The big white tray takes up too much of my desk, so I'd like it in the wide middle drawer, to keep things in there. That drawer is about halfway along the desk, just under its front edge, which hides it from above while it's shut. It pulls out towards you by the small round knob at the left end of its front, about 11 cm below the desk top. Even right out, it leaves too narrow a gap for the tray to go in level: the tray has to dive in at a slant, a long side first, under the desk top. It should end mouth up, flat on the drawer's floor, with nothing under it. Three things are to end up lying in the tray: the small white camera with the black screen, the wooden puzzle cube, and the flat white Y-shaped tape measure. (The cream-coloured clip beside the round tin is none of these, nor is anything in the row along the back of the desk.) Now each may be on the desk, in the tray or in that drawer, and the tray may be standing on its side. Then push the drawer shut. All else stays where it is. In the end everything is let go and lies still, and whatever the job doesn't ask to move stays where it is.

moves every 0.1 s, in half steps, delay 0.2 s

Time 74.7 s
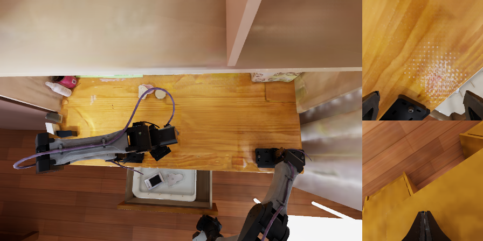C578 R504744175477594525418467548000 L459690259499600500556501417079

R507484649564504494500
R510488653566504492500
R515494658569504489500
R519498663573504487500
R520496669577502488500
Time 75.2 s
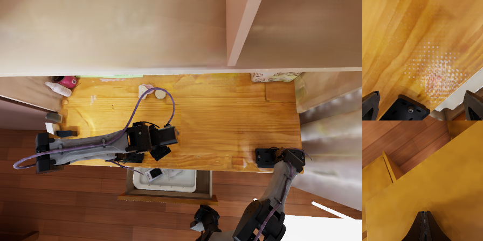C578 R502741190476586545420456542000 L459690259499600500556501417079

R521494671577502488500
R522492670575504488500
R523490664563502486500
R522490657551502488500
R522488643538500488500
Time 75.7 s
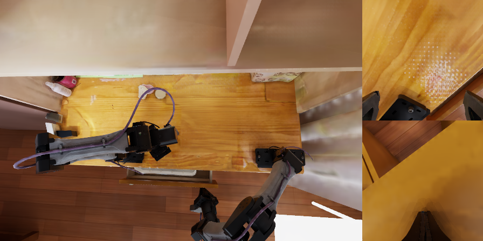C578 R503742210479570568421447530000 L459690259499600500556501417079

R521486625526498488500
R513482599518498491500
R502478577511496494500
R494480562509496497500
R496480564509494497500
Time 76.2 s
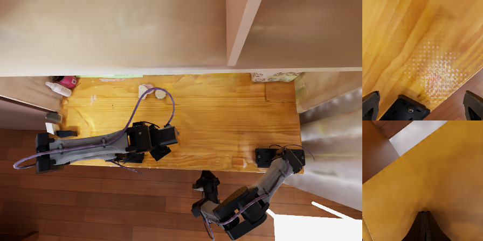C578 R507743232484560579419446524000 L459690259499600500556501417079

R496480564513498496500
R498480562515500494500
R500480563521502493500
R508478562523504494500
R509478532524504492500
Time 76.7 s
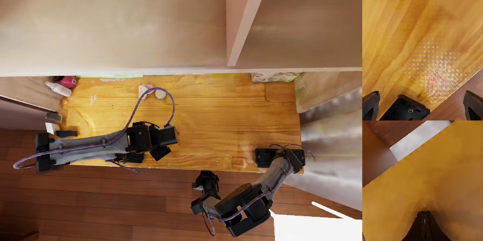C578 R505743233479564574419446524000 L459690259499600500557501417079

R510478504524504492500
R510478475524504492514
R516488448518502491506
R524492437516500490500
R531492444514502490520
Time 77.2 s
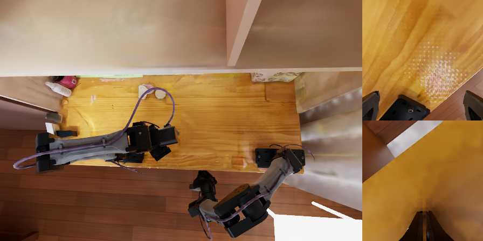C578 R502741230480561577420444523006 L459690259499600500557501418079

R535494461512506488525
R535496481512508486514
R534498487510506485527
R534500491510506487527
R532500491510504487515
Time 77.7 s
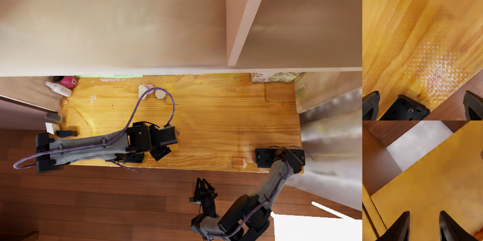C578 R502739217478559578420443521027 L459690259499600500557501418079

R528502492510504489500
R525502494510502489500
R525502496510502489500
R525502496508502489506
R523504496508502489506
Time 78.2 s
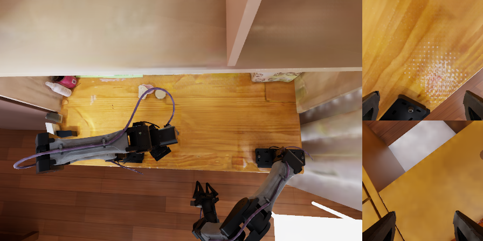C578 R504738213480559578420444521054 L459690259499600500557501418079

R522504501508502489500
R521506507510502489500
R522506512510502489500
R520506511510502489500
R520506511507502491500
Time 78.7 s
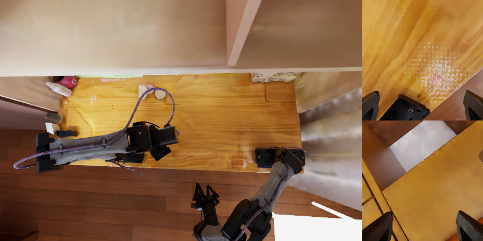C578 R504738210480559578420444521060 L459690259499600500557501418079

R518506511507502491500
R518506511507502491500
R518506511507502491500
R519506509507502491500
R519506509507502491500
R517504509507502491500
R513504506507502493500
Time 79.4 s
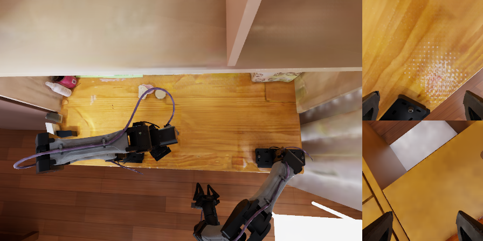C578 R505738211481558579420445521060 L459690259499600500557501418079

R511502506507500493500
R511504506505500495500
R513502506505500493500
R513502506505500493500
R513502506505500493500
